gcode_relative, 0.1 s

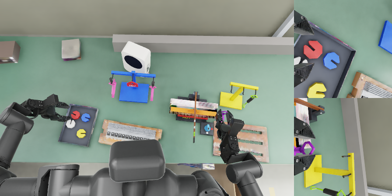R 376 -432 189, 88 -13 -45, -17 -98 -5, 33. L 404 397 71, 18 -53 -83, -95 -31 0, 60. Camera 0 -30 1278, 38 -1 -92, 1 -100 1

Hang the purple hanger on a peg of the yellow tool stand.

T1 G91 G1 X18.0 Y-8.1 Z1.5 A-0.1 B-0.2 C0.0 S0.0
T2 G91 G1 X0.0 Y0.0 Z0.0 A0.0 B0.0 C0.0 S61.3
